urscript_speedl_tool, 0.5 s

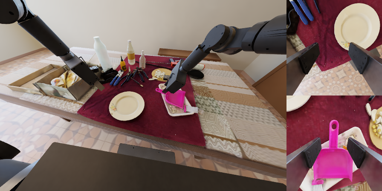R 140 345 365, -25 93 26, 37 -15 92, 51. L -234 278 317, 18 97 19, 73 0 -69, 57. Base. Head 8 49. Camera 438, 0 75 66, 100 0 0

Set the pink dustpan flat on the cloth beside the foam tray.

speedl(in_tool([0.005, -0.002, 0.085, 0.00, 0.00, 0.00]), a=5) # right
rq_move(126) # right
speedl(in_tool([0.000, 0.000, 0.000, 0.00, 0.00, 0.00]), a=5) # left
rq_move(86) # left
set_base([0.000, 0.000, 0.000])
set_head([0.00, 0.00])
